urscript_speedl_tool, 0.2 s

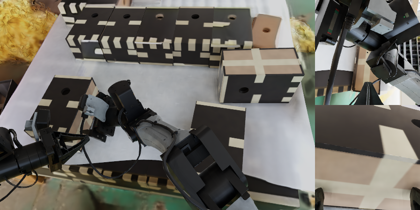R -282 597 398, -92 33 23, 16 -22 96, 89. L -238 498 272, 79 34 51, 38 -92 3, 0. Camera 659, -9 81 58, 99 11 0

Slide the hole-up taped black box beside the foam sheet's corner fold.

speedl(in_tool([-0.001, -0.005, 0.001, 0.02, 0.00, 0.00]), a=5) # right
rq_move(21) # right
speedl(in_tool([0.001, 0.000, -0.002, 0.00, 0.00, 0.00]), a=5) # left
rq_move(254) # left
